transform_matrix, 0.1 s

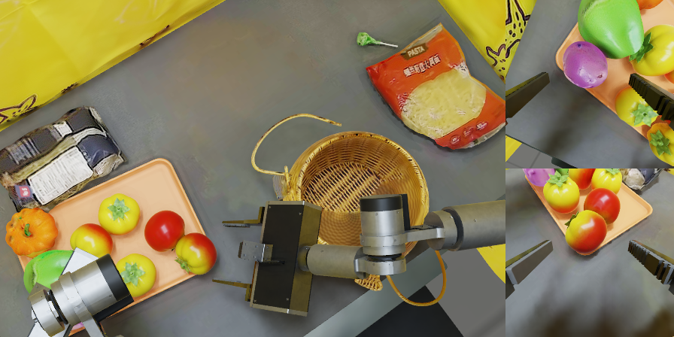R 416 111 84, 51 50 -70, 72 -69 4, 87. L 482 356 97, 16 11 -98, 50 -86 -2, 91. Camera 287 146 1116, 21 -14 -97, -57 -82 0
right matrix: 0.468 0.720 0.513 0.416 0.523 -0.693 0.495 0.111 0.712 0.037 -0.701 0.084; gripper: 0.087
left matrix: 0.848 0.505 0.159 0.482 0.492 -0.863 0.113 0.356 0.195 -0.018 -0.981 0.097; gripper: 0.091

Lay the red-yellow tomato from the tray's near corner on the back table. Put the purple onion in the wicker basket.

right matrix: 0.472 0.718 0.512 0.422 0.517 -0.696 0.498 0.119 0.714 0.029 -0.700 0.075
left matrix: 0.867 0.474 0.154 0.484 0.460 -0.880 0.116 0.361 0.190 -0.030 -0.981 0.085; gripper: 0.092
